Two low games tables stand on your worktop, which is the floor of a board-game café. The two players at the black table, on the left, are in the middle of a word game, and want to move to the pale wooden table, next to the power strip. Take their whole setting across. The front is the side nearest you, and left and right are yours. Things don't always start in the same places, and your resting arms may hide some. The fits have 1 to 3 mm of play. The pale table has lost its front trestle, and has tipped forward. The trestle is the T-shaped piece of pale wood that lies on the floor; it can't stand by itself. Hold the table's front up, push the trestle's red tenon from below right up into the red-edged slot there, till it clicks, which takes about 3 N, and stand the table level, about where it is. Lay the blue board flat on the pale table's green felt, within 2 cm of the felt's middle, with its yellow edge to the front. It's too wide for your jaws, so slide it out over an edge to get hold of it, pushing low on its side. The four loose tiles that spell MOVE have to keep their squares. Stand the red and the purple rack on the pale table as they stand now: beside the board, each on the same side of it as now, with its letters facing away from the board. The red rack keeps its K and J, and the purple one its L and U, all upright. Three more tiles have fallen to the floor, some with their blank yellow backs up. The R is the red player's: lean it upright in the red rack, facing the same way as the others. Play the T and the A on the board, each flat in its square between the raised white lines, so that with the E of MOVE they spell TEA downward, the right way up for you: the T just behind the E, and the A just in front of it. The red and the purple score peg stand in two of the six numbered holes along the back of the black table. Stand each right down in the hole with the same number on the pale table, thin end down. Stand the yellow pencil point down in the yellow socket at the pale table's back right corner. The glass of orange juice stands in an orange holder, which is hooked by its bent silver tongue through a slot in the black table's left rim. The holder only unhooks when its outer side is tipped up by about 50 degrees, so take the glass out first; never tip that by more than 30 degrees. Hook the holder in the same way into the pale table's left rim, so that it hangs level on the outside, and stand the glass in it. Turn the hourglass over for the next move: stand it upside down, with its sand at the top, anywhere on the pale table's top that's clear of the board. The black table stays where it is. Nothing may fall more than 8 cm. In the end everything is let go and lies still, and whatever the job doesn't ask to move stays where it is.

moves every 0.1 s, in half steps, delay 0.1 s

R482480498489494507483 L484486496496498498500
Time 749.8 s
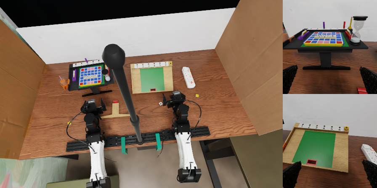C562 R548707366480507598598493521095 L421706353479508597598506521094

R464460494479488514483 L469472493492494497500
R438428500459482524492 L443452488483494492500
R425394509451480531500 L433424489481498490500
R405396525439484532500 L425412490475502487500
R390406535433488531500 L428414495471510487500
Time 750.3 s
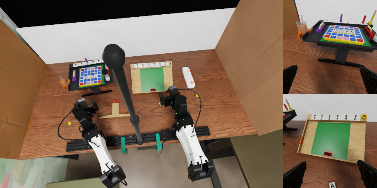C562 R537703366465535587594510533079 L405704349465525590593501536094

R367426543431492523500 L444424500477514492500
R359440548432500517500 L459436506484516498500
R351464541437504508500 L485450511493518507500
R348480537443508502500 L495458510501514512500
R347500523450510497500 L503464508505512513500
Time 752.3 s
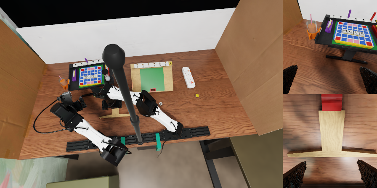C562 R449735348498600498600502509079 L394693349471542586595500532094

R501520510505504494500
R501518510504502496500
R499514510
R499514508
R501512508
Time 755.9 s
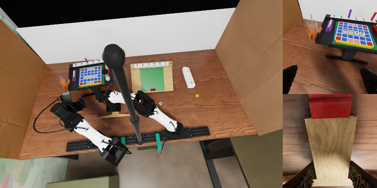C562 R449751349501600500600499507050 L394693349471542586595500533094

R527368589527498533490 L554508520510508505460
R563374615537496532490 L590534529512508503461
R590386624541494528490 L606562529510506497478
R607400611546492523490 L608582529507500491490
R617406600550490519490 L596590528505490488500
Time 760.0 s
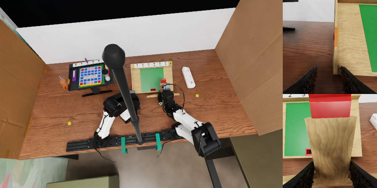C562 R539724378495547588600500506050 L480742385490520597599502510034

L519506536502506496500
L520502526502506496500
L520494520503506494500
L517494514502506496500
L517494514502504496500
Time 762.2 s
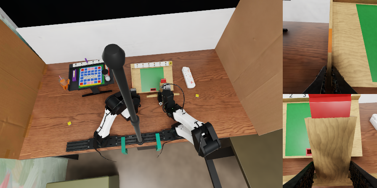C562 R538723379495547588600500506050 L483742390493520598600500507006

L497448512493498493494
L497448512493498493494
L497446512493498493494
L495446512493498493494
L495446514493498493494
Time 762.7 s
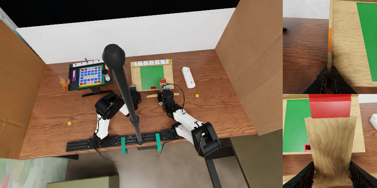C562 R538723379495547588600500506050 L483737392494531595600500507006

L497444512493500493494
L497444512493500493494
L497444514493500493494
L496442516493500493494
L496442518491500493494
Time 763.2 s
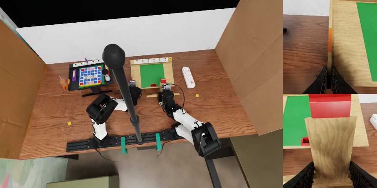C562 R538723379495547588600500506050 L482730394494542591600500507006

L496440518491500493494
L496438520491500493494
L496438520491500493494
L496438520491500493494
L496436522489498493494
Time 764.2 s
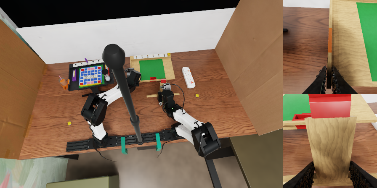C562 R538723379495547588600500506050 L482716401495565575600500507006

L497460534482500498494
L497464534482500498494
L497468532484500498494
R485506509504498500490 L497470530484500498494
R468514517506496501490 L497472530484500498494
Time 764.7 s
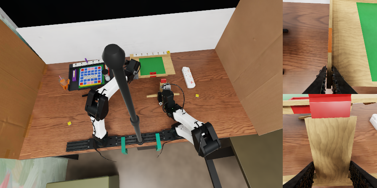C562 R538723379494546588600500506050 L481709408495577564600500507006

R461528524508496499490 L495474528484500498494
R461538524506496499490 L495476526486500499494
R461540532508500499490 L496478524486502499494
R456540538508500497490 L496480522488502499494
R454542538508500497490 L496480522490502499494
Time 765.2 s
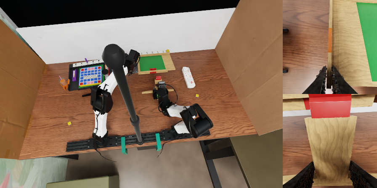C562 R529725388490536593600502510050 L481704413496584554600500508006

R454540538510500497490 L494480521494500497494
R454540534510500497490 L496486516
R459544530509500495490 L495490512
R494538518503506494490 L495492508
R527532507497510492490 L495492506
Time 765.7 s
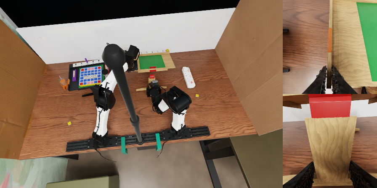C562 R518732397489527596599503510050 L481703415496587550600500508006

R532520499495508491490 L495494506
R524512496497506494490 L495494506
R520512496497504494490 L495494506
R517512494496502496490 L496494504
R517512494496502496490 L498496504
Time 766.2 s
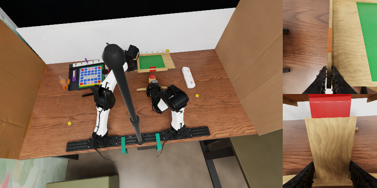C562 R519733398492527596600502508050 L480703415496587549600500507006

R517512494496502496490 L498496502
R513512493 L498496502
R509512491 L498496502
R507512491 L498496502
R505510492 L498496502
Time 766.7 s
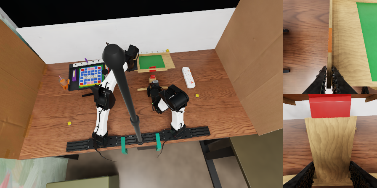C562 R521734398493528596600500507050 L480703415497587549600500507006

R502506496 L498496502
L498496502
L498496502
L498496502
L498496502
L498496502
L498496502
R496504516498498500490
R493510529496496500490
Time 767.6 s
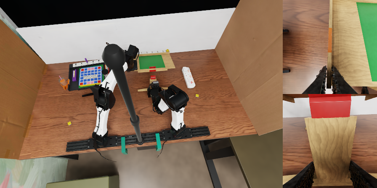C562 R522735397494529596600500507050 L480703415497587549600500507006

R486510539494496499490
R475502546496492502490
R470494543500492504490
R472496539502492502490
R480482536504494504490
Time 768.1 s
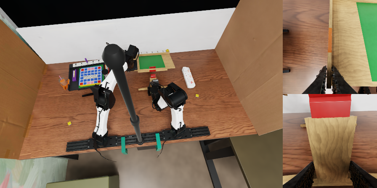C562 R522739403495533594600498506050 L480702415497587549600500507006

R492468537508498505490
R493464531507498507490
R485468525508498505490
R482472518506496505490
R480470516508496505490
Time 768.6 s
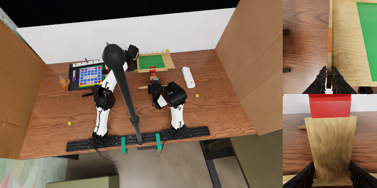C562 R523739406496533594600498505050 L480702415497587549600500507006

R480472516508496505490
R482472516508496505490
R483474512506496505490
R487482507504496502490
R492486503
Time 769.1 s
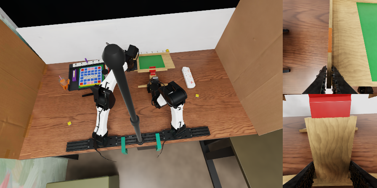C562 R522737407495531595600499506050 L480702415497587549600500507006

R494488501
R496492502
R496494500
R498498500
hold
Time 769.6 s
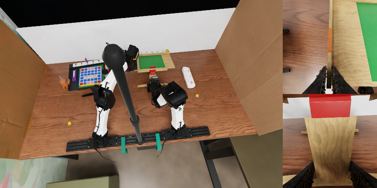C562 R521735408494530595600500507050 L480702415497587549600500507006

hold
hold
R498496500
R494494499
R496494500
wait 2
R498504498
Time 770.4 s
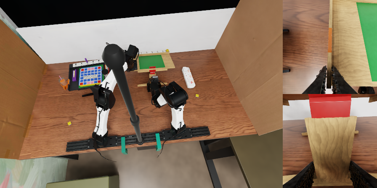C562 R521734408494530595600500507050 L480702415497587549600500507006

R498504498
hold
hold
hold
hold
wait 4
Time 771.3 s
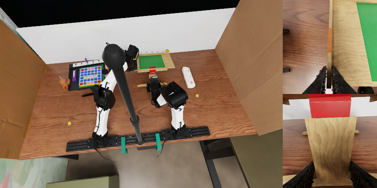C562 R520734408494530595600500507050 L480702415497587549600500507006

hold
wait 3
R502492502
R501484506
R501472510
R501462514
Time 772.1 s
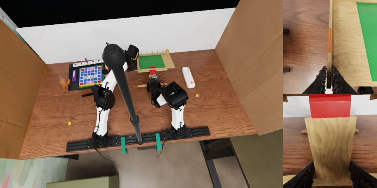C562 R521735408494532595600498506050 L480702415497587549600500507006

R503462512
R503464512
R501458514504500504490
R500452518505498507490
R500460516507498507490
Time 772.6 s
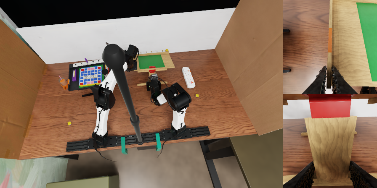C562 R520731409495533594600498506050 L480702415496587549600500508006

R503472512508498505490
R503472512508498505490 L504500498
R503474512508498505490
R503472512508498505490
R503472512508498505490
R503474510508500505490
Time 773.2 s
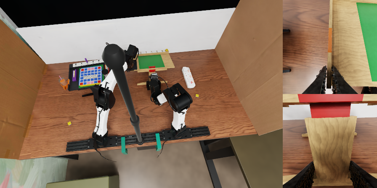C562 R520730409494534594600499507050 L480702415496587549600500508006

R503474508508502505490 L504502498
R503476508508502503490 L504502498
R503476508506504503490 L504502498
R503478508506504503490 L504500498
R503478506506504503490 L504502498
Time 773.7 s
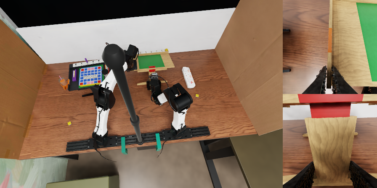C562 R520729410492534594600499508050 L480702416496587550600500509006

R503480506506504503490
R501482506506504503490 L502504498
R499484506 L500504496
R500486504 L498504498
R500506498 L500504496
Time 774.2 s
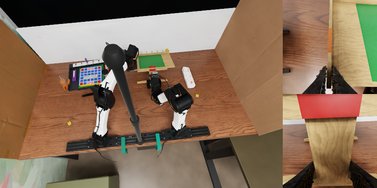C562 R520726411493531595600500507050 L480702416496587550600500508006

R500506498 L500504496
R500506498 L500504496
R500506498 L500504496
R500506498 L500504496
R500506498 L500504496
R500506498 L500504498
R500506498 L498504498
R500506498 L498504498
R500506498 L498504498
R500506498498500500529 L498504498
R500506498498500500529 L498504498
R499520494492496497518
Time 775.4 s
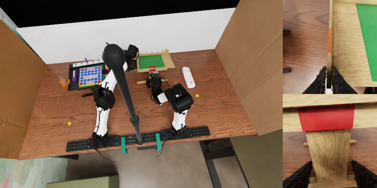C562 R521722412495525597600503504068 L480702416496587550600500508006

R498552484483492490500
R496556483483492488500
R496550483485492490500
R497546486487492493500
R490534461489490493500
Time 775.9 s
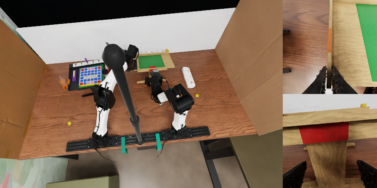C562 R521721412496526597600503503078 L480702416496587550600500508006

R482514438492490495500
R490484423498492498500
R498450421506498503500
R526432418506502505500 L513486491506504499494
R545432412502506502500 L526472482512506497494
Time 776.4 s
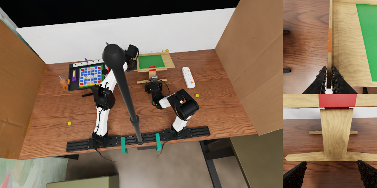C562 R520725398490534593599499511078 L480702416496586550600500508006

R565424414502508504500 L522474482514506497494
R572420421503510506500 L522476482514506497494
R563430436505510507500 L520480482513504495494
R549442449505508507500 L520482482513504495494
R533466473504508504500 L520484482513504495494
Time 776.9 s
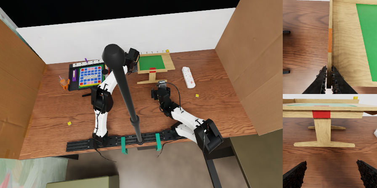C562 R530713379491539592599498511078 L480703413495583555600501507006

R521478492505508507500 L520484482513504495494
R514486503504508504500 L518486482513504495494
R514492503502508502500 L518488482515504495494
R514490503504506502500 L518488482515504495494
R512488505504506504500 L520488482515504495494
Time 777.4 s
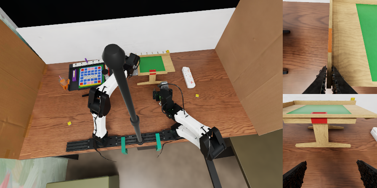C562 R532711377491539592599499510078 L481706410495579560600501507006

R510490503504506502500 L520486482513504495494
R506492503 L520486484513504495494
R504492502 L520486484513504495494
R502492502 L518484484513504495494
R502494502 L518484486513504495494
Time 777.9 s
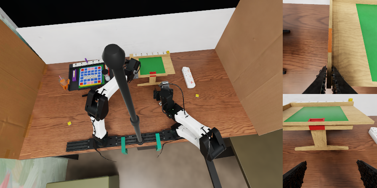C562 R534711377493538592600499508078 L481708407494575566600501508006

R500494502 L518484486513506495494
R500494502 L518482486515506495494
R500496502 L518482486515506495494
R498496502 L520480486515504495494
R498496500 L520478486515504495494
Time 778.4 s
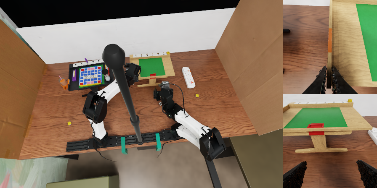C562 R534710377493537593600499507078 L481711404494571570600501508006

L509494489510502497494
L499510492506500501494
L500506496
hold
L502496500
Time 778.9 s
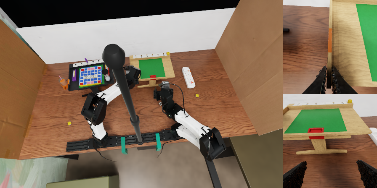C562 R534710377494537593600499507078 L481713402494568573600500508006

L502496500
L502496500
L502496500
L502496500
L502496500
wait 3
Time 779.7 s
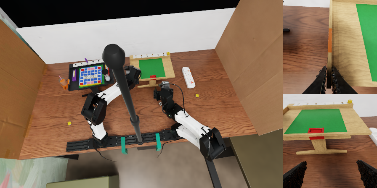C562 R534710377494537593600499507078 L481713402494568573600501508006

R518472502504500502500 L500498502500502500524
R538446502506502505500 L500496502500502500524
R569430495506502503500 L503466490502502498516
R588432487504498498500 L508438481503502494500
R601440478501494494500 L511412471503502494500
